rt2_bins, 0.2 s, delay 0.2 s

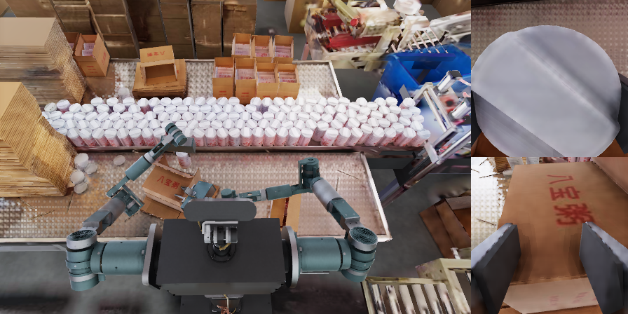R 364 202 165, 45 79 -41, 87 -50 0, 40. L 583 211 163, 20 -2 -98, -11 -99 0, 62. Camera -179 -14 1314, 54 -3 -84, -2 -100 2

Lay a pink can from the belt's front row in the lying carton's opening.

0 128 129 128 128 128 128 128 124 138 120 128 129 110 189
